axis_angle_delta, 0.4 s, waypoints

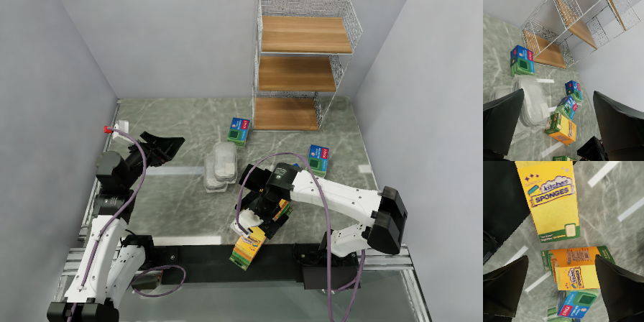R 101 -78 138, -22 25 -94, 68 73 4, 85. L 275 193 309, 87 -49 -1, -33 -60 73, 85. Camera -173 4 951, 51 -2 -86, -2 -100 1

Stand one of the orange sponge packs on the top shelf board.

right position: -2.1 1.5 -9.3; rotation: -0.52 -0.18 0.83 10.2
left position: 0.0 0.0 0.0
